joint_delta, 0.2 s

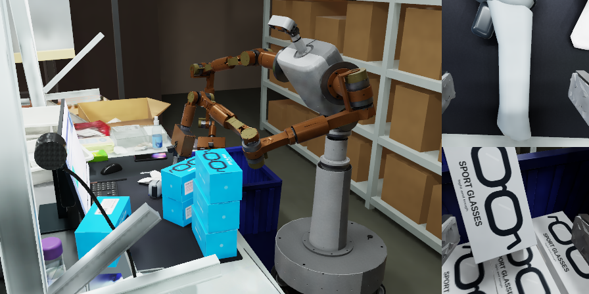R joints -53 19 3 -73 37 -65 4, 238 -534 363, 35 85 -40, 93 -38 1, 60. L joints -19 85 -23 -70 -53 97 -74, 575 51 592, 26 0 -97, -2 -100 0, 61. Camera 979 1677 1279, -32 -88 -34, -94 34 0

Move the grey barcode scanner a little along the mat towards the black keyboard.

done
